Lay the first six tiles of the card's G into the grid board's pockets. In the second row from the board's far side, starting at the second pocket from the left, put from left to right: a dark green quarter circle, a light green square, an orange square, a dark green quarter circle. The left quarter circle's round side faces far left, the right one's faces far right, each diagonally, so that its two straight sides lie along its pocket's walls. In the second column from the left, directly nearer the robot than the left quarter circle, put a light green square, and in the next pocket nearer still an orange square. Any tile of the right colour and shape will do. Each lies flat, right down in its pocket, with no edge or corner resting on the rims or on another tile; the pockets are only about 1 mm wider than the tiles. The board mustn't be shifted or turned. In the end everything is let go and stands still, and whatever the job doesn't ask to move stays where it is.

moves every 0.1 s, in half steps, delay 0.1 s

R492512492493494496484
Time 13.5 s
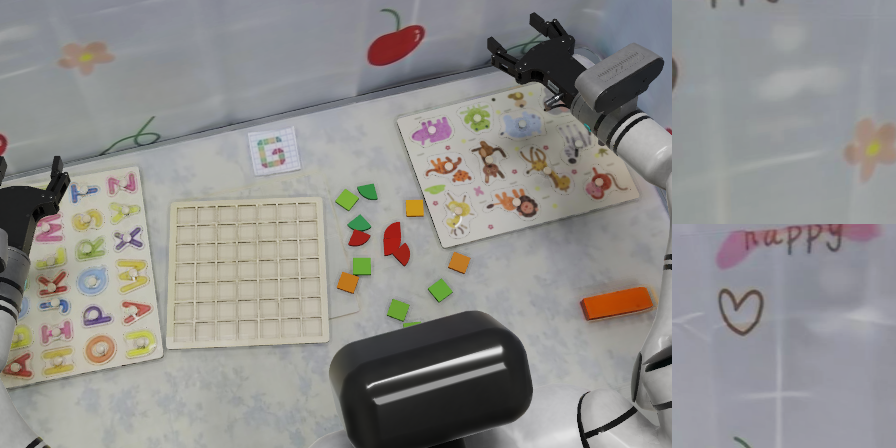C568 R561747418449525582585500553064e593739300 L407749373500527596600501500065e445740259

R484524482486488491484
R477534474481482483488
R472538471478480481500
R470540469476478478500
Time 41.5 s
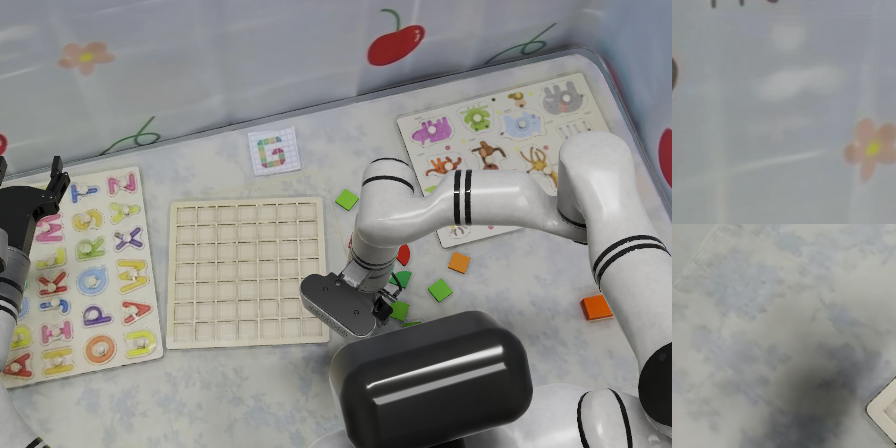C568 R509800337492599489422501562000e567707341 L407749373500527596600501500064e445740259

hold
R502488500500500500540
R502476502500500500540
R522472519500496500532
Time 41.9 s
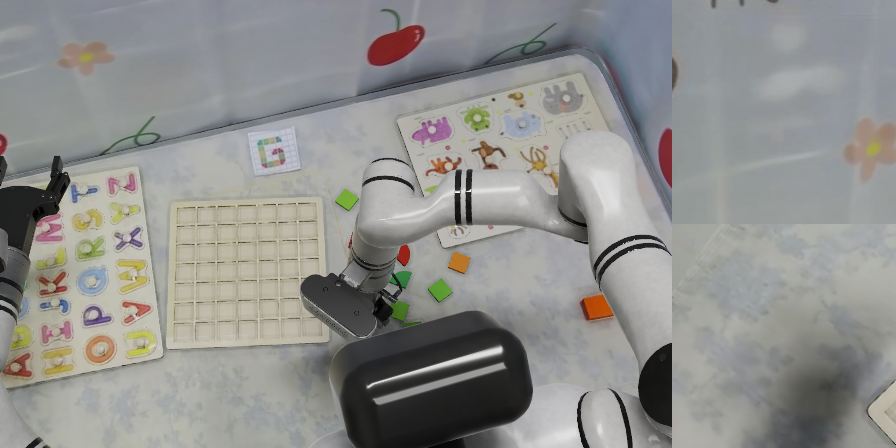C568 R509799337492599489421501562019e568707341 L407749373500527596600501500064e445740259

R541474534500492500513
R559488546500492500500
R563498547500492500500
R560502542500494500500
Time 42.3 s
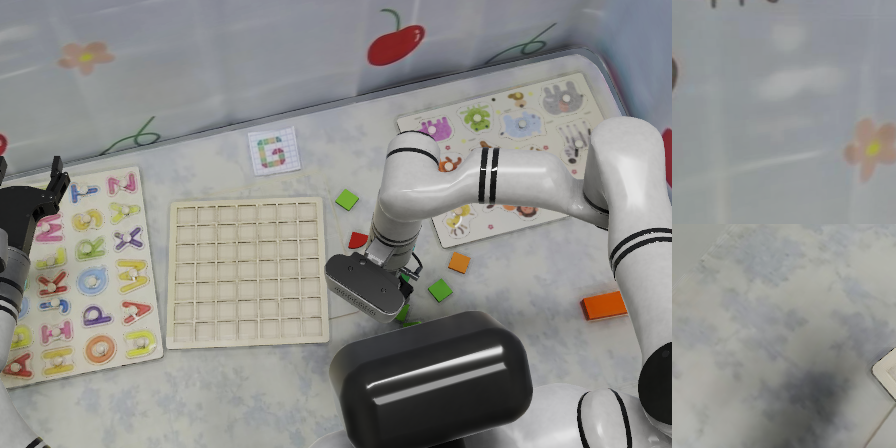C568 R517795343492599488417500556041e574704343 L407749373500527596600501500064e445740259

R558500544500494500500
R559502546500494500500
R561502547500494500500
R562502545500494500500
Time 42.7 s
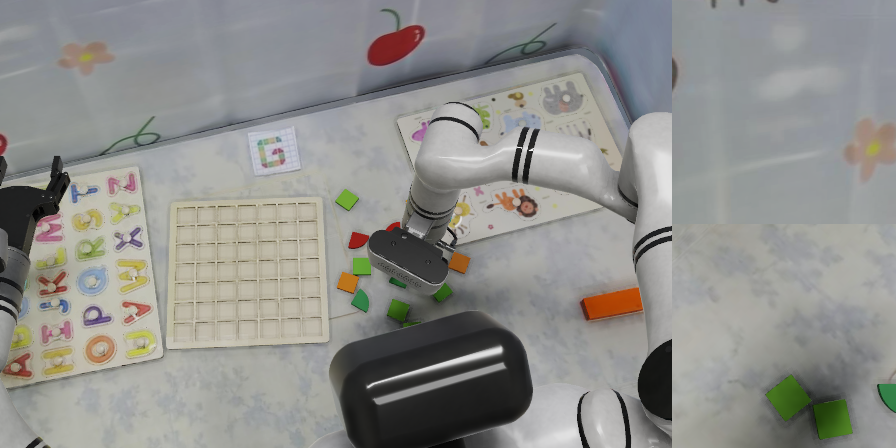C568 R528795351493599488413500549041e582703343 L407749373500527596600501500064e445740259

R561502547500494500500
R560504544500494500500
R537502527
R530500521500498500500
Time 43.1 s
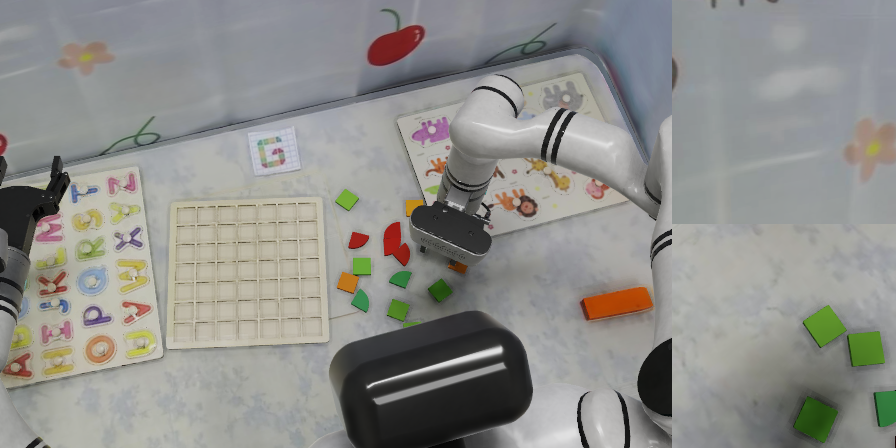C568 R540796360494599488410500544041e588701343 L407749373500527596600501500064e445740259

R530500523500494500500
R537502527
R529500519498500500500
R522500513498498500500
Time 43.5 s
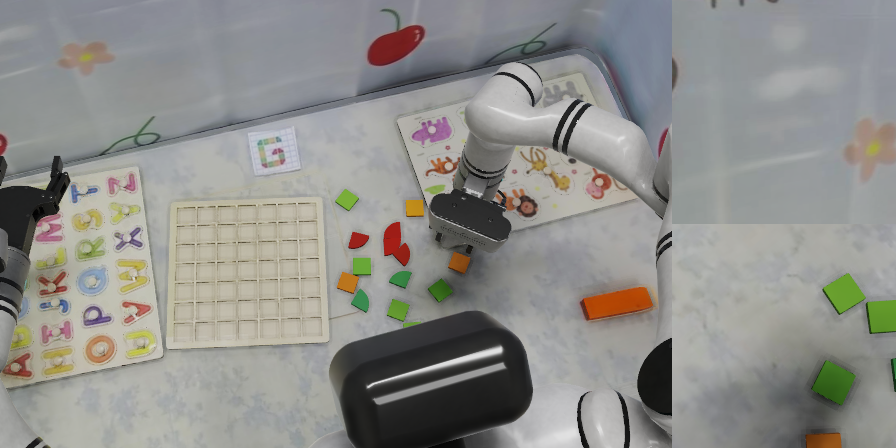C568 R545796364494599488409500541041e590701343 L407749373500527596600501500064e445740259

R518500512
R514500509
R516500510500500500500
R516500510
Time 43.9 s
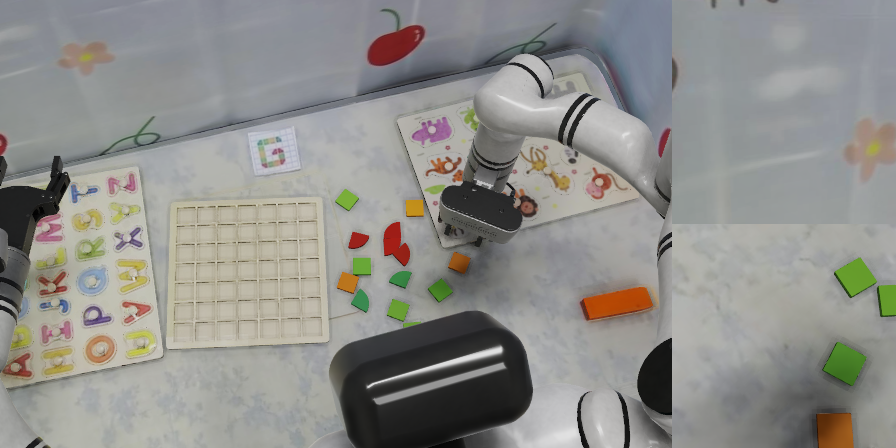C568 R548796366495599487408500539041e590701343 L407749373500527596600501500064e445740259

R516500510500500500500
R512500509
R507500504
hold
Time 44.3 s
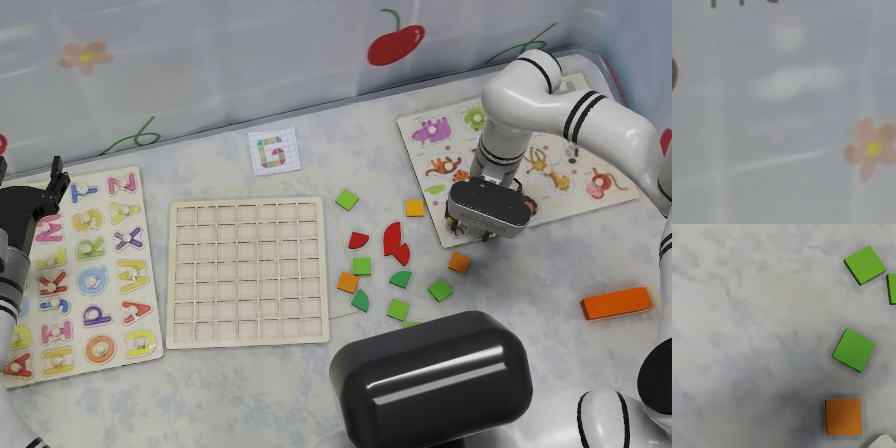C568 R550796368495599487408500539041e591701343 L407749373500527596600501500064e445740259

hold
hold
R497502487
R490504471
R486510464
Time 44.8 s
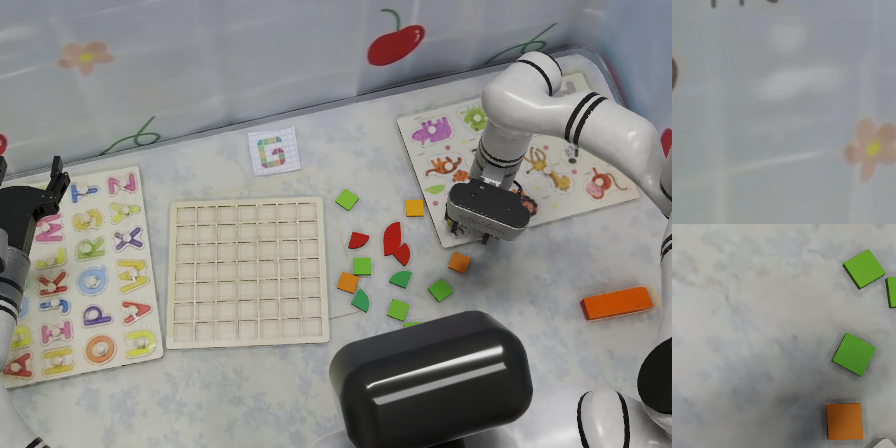C568 R550797366495599487408500539041e592701342 L407749373500527596600501500064e445740259

R489512469500498500500
R490510473
R491510477
R492508482
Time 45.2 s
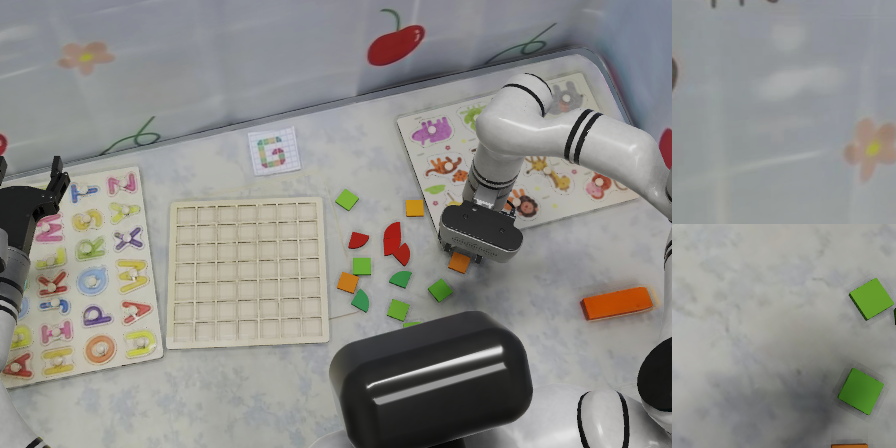C568 R547798360495599487408500539041e593702341 L407749373500527596600501500064e445740259

R496506489
R496508491
R496512491
R494512488
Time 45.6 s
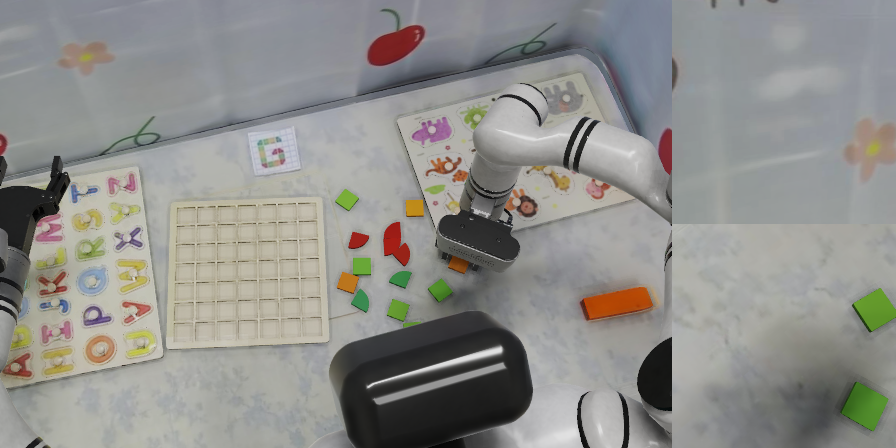C568 R547799357495599487408500539041e593703341 L407749373500527596600501500064e445740259

R496512491
R496512491
R497508495
R498502498
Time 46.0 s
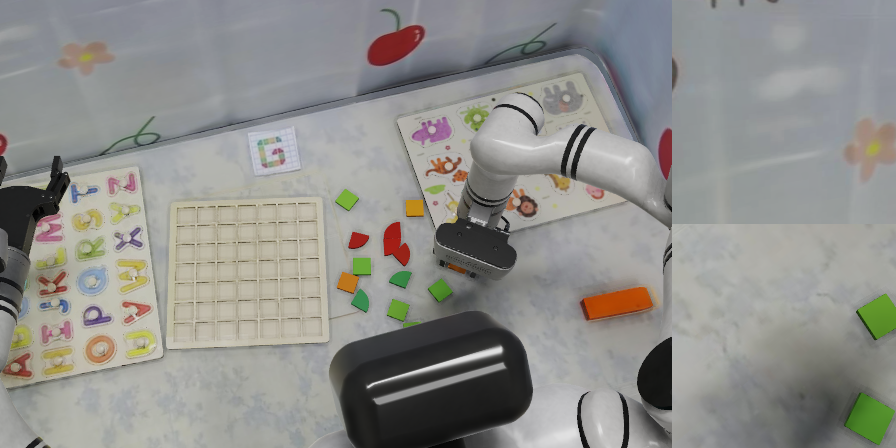C568 R546801356495599487408500539041e593704340 L407749373500527596600501500064e445740259

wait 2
R500504500
R500506500
R500506500
R500506500
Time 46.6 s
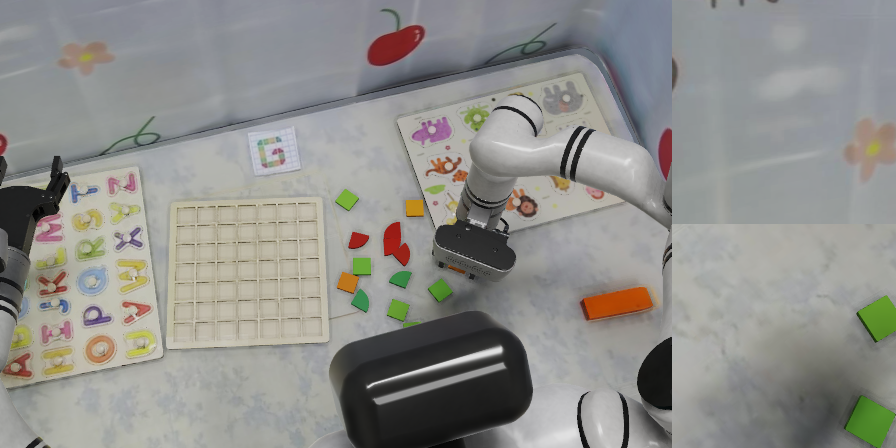C568 R546802356495599487408500539041e593705340 L407749373500527596600501500064e445740259

R500506500
R500506500
R500506500
R500506500
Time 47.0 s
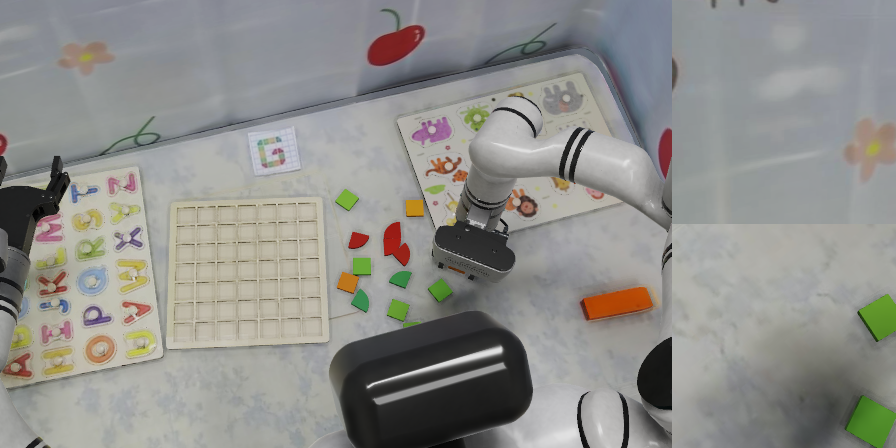C568 R546803356495599487408500539041e593705340 L407749373500527596600501500064e445740259

R500506500
R500506500
R500500500
hold
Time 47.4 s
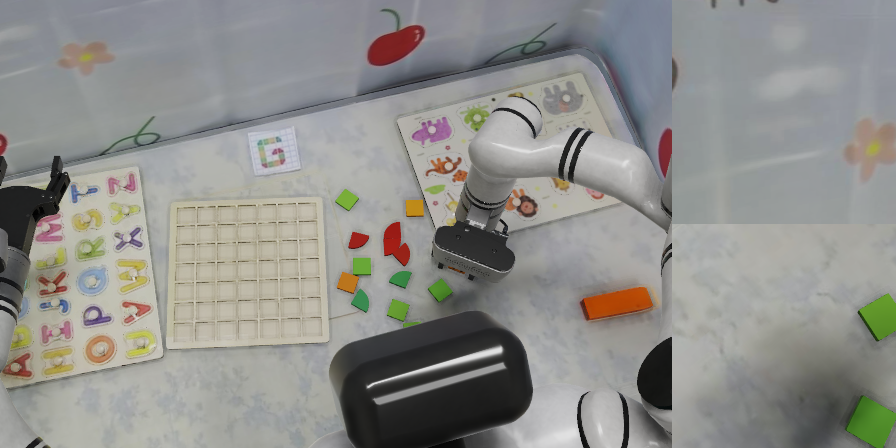C568 R545803356494599487408500539041e593705340 L407749373500527596600501500064e445740259

R500498500
hold
R502500500500500500495
R502500500500500500495
R502500500500500500493
R500500502500500500493
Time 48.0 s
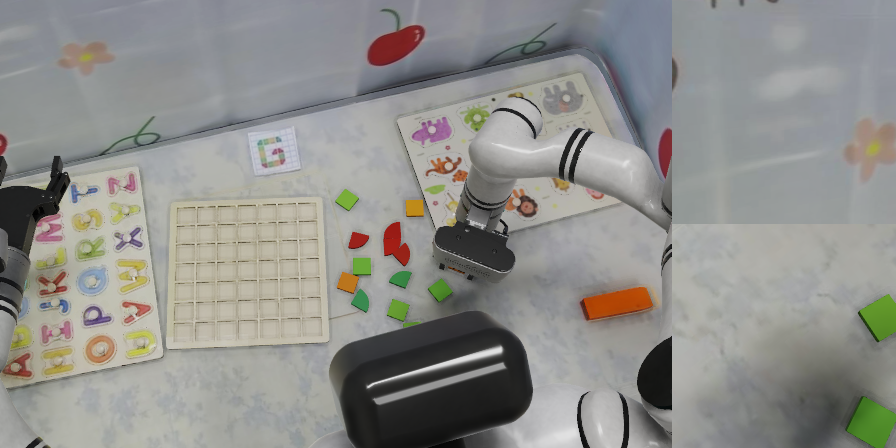C568 R546803355494599487408500539037e593705340 L407749373500527596600501500064e445740259

R500500502500500500493
R500500500500500500493
R498500500500500500493
R498500500500500500493
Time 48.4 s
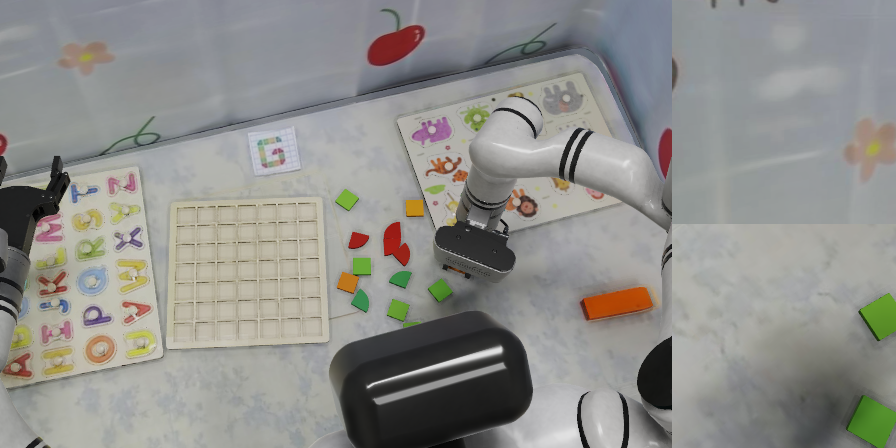C568 R546803356495599487408500539027e593705340 L407749373500527596600501500064e445740259

R500500500500500500493
R500500500500500500493
R500500500500500500495
R500500500500500500495
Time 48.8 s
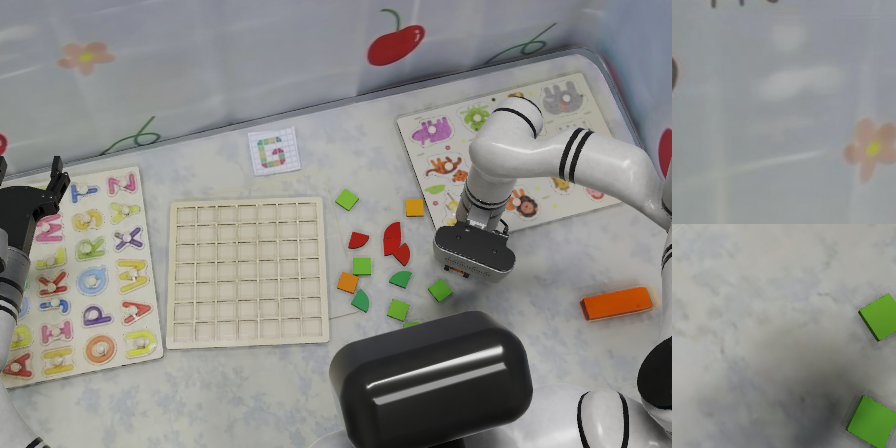C568 R546803356495599487408500539024e593705340 L407749373500527596600501500064e445740259

R500500500500500500506
hold
R498500500
R500500500
R498490500
R496478499
R480474489500504500500
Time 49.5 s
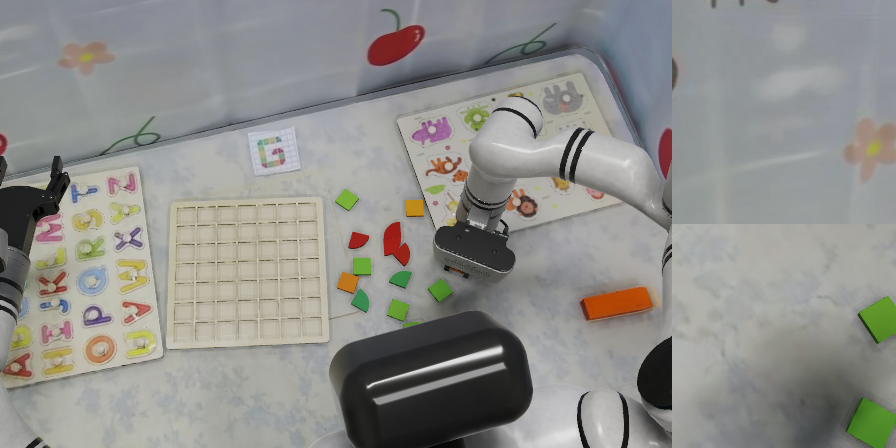C568 R546802355495599487408500539024e593705340 L407749373500527596600501500064e445740259

R464476479500508500500
R446484467502510500500
R439494462502510500500
R448498466500506502500
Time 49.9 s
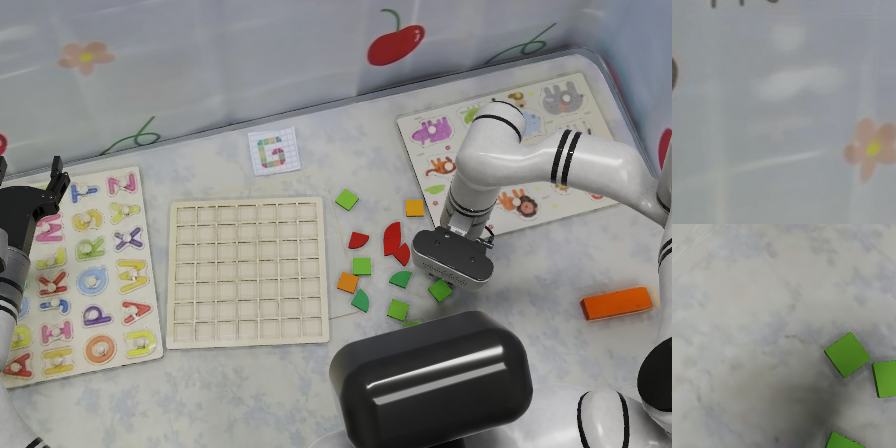C568 R536798349493599488412500547024e590705341 L407749373500527596600501500064e445740259

R450500466500508500500
R445500463500510500500
R436498457500508502500
R438500459500510500500
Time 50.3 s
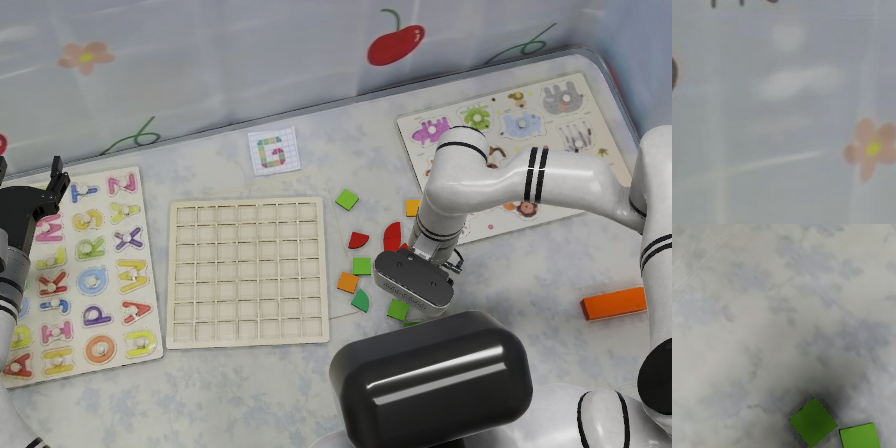C568 R527798343492599488416500554024e584707341 L407749373500527596600501500064e445740259

R438500457500508500500
R451500464500506500500
R461502473500504500500
R465504476500504500500
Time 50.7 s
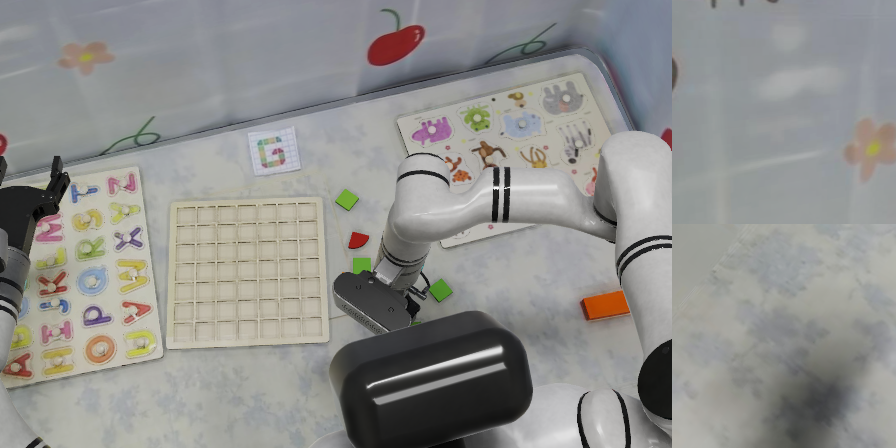C568 R517798336491599488420500560024e576709341 L407749373500527596600501500064e445740259

R468504478500506500500
R479504485
R486508491
R487512493500502498500
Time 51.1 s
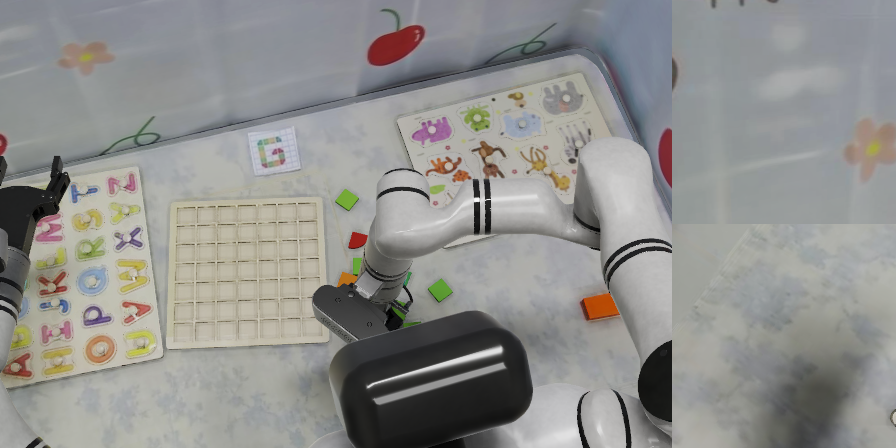C568 R512798332491599488422500562024e571710340 L407749373500527596600501500064e445740259

R485512493500504500500
R485510493
R491508494
R495510497
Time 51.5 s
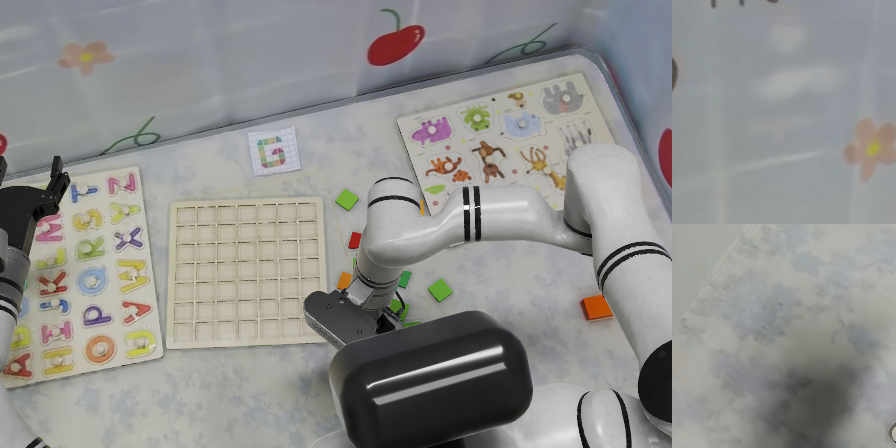C568 R509801331491599488423500564024e569712339 L407749373500527596600501500064e445740259

R496514499
R498512500
R500506498
hold
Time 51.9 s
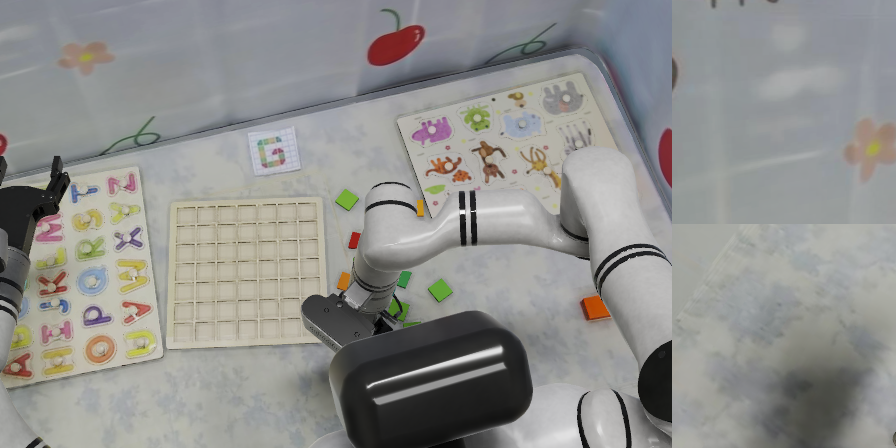C568 R509802331491599489423500564024e568712339 L407749373500527596600501500064e445740259

hold
hold
R500502500500502500514
R500502500500502500506
hold
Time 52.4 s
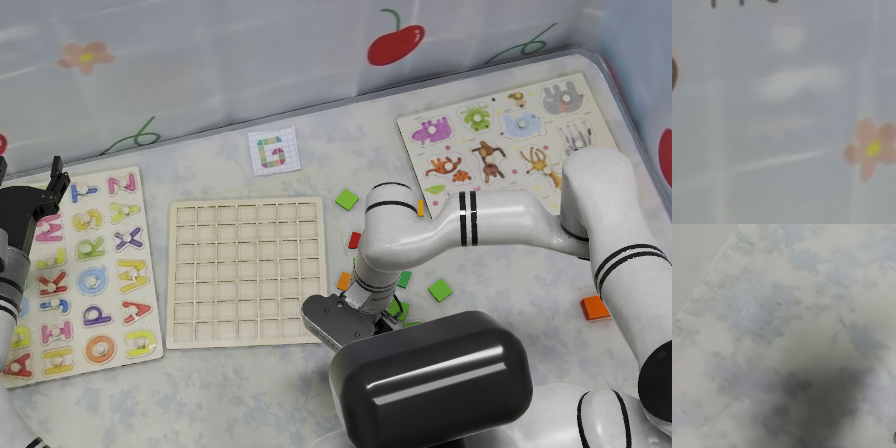C568 R509803331491599489424500564033e568712339 L407749373500527596600501500064e445740259

hold
hold
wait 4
R500486500
R500472500
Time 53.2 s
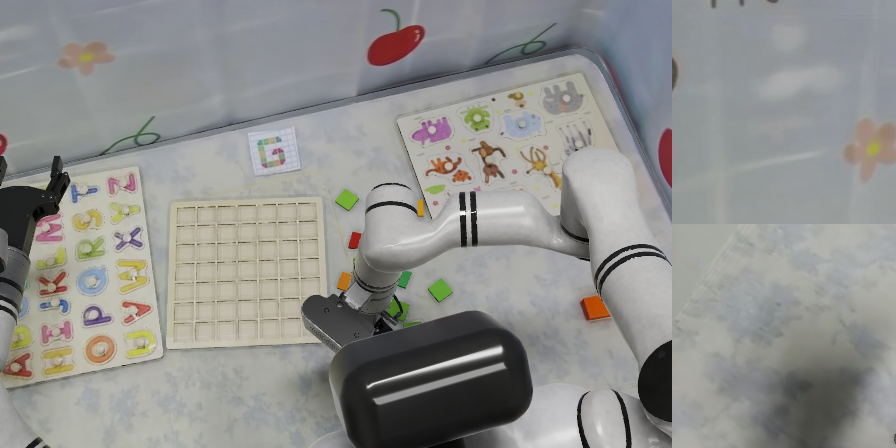C568 R509802330491599488424500565030e569712339 L407749373500527596600501500064e445740258

R512452511 L516508493496504501477
R526440522502504500500 L530514484492508500477e487498475
R545452537502506498500 L544524477486510499485e485496466
R558470544500506500500 L542526470483510502500
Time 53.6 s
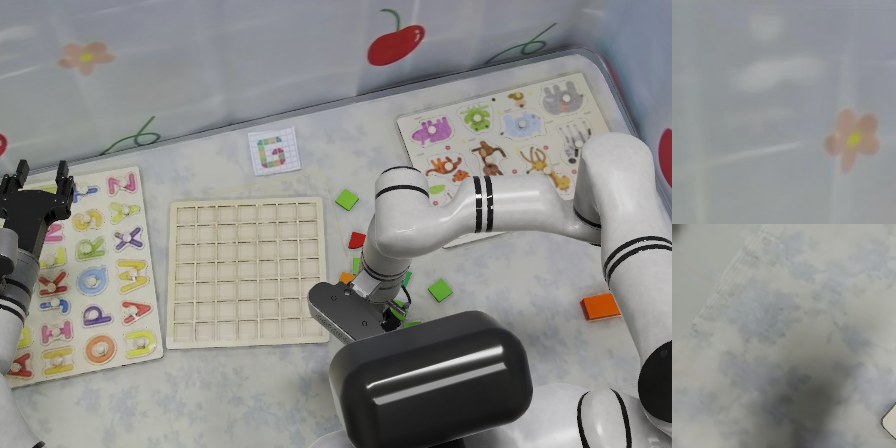C568 R512793332490599489425500566030e573708341 L412751371504531595600500496044e444740256

R566480546500506500500 L548528470483512504500
R562482543500506500500 L552530469483514502500
R561484540500506498500 L557532468483514502500e488494473
R561484540500506498500 L559532468481514504500e484492472
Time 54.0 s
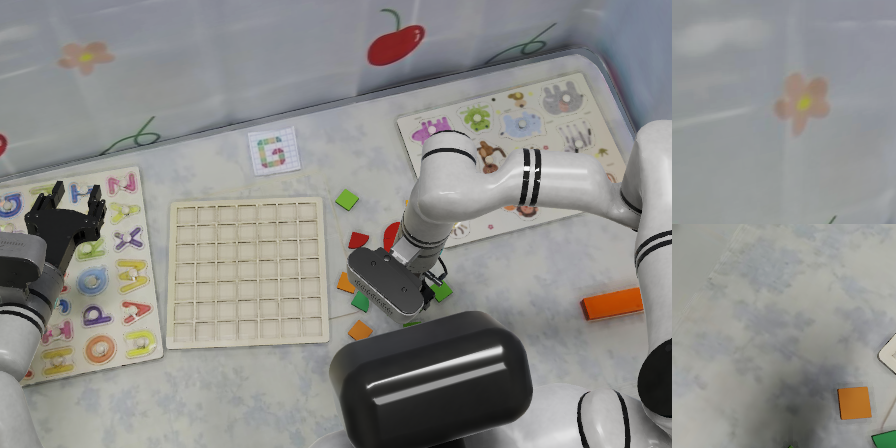C568 R523789341489599489427500568030e584705342 L423756366512541590599500487042e443740252

R542488530 L536522475487510503500
R542488530500504500500 L538522476487510503500
R550486534498506502500 L552528471483512504500
R562486543500508500500 L561532467480516506500e487494487
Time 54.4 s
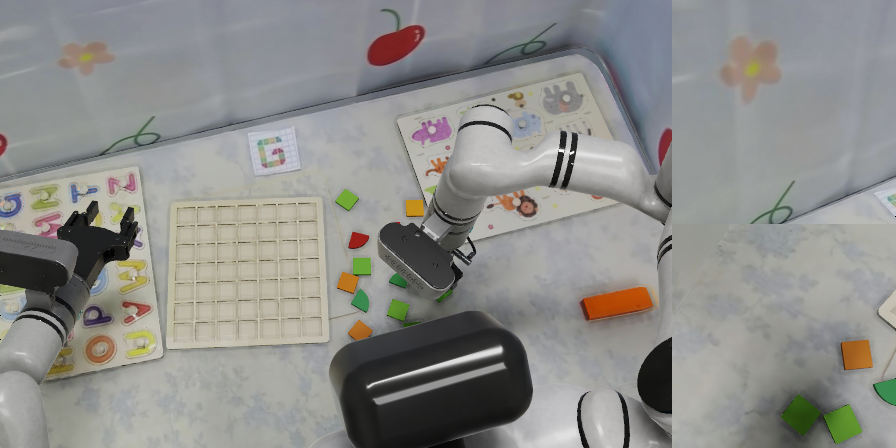C568 R532787347489599489428500570030e591702342 L433761360518551584598500479042e441739248

R546490531500506498500 L538522476487510503500e483492486
R545490529500504498500 L536522475488510506500
R550486534500504500500 L547528472484512507500
R561484540500508500500 L561532467482516506500
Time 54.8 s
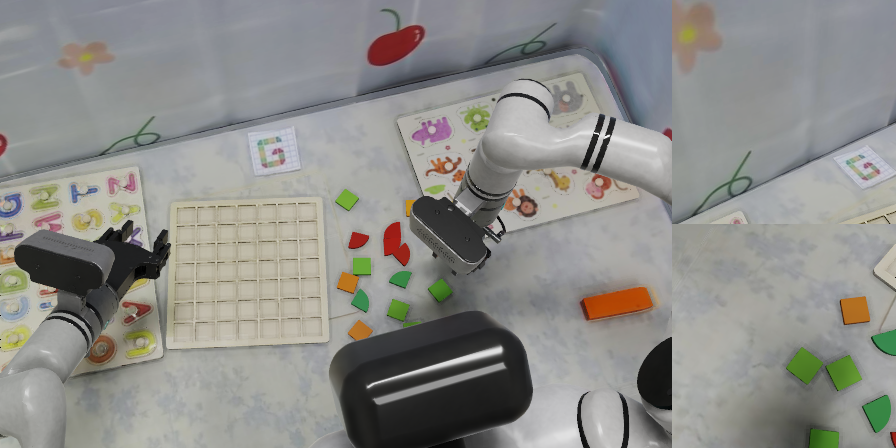C568 R541785353488599489430500572030e598699341 L443766355523560576596500470042e440738247

R545488529500506500500 L542520479488510506500
R545490529498506500500 L544520479488510506500
R550486532 L553526473484514507500e487494505
R561484540500506500500 L562528469482516506500e486494509
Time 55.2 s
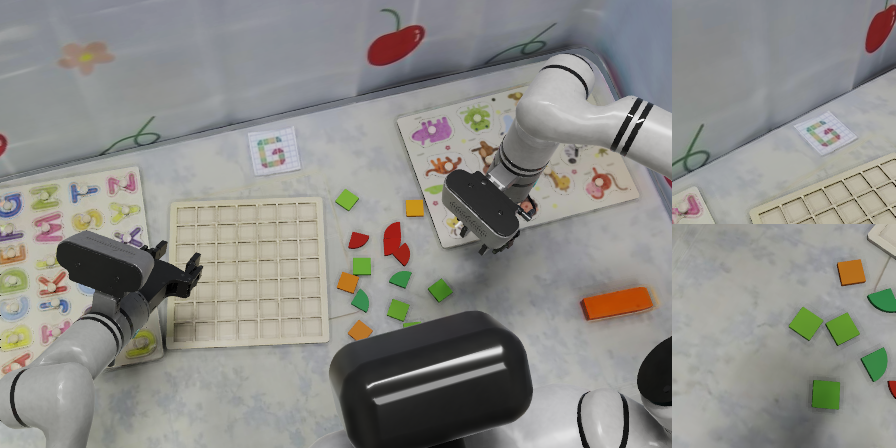C568 R551782360488599489432500574030e604697339 L453772349527569567593500462042e440738248

R541488528 L538518478488510506500
R543488528500506500500 L540520478490510506500
R548486531500506500500 L551526473486514509500
R561484540500508498500 L562528469484516509500e496498526
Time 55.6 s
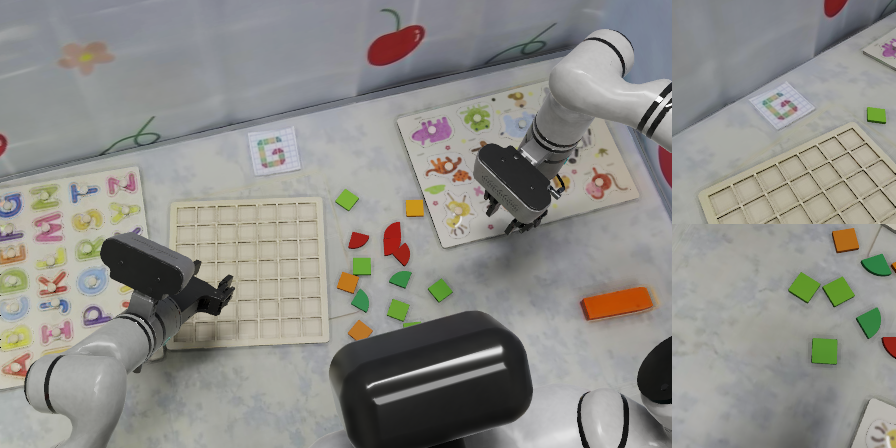C568 R560780366487599489434499575030e607695338 L463777344529576557589500454042e438737250

R541488526 L543518481490510506500e492496519
R541488528500504500500 L539520480490512508500
R548486531498504502500 L549524474487514511500
R559482540500508500500 L562526469485516511500
